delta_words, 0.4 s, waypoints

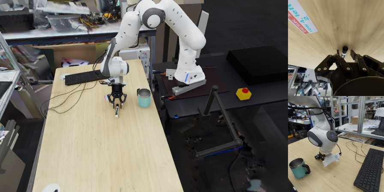R -186 1036 912, 2 78 -62, 100 -1 2, 46. Camera 1050, 0 71 70, 100 0 0

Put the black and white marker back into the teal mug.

R left 1 up 46 tipaway 1 close 1
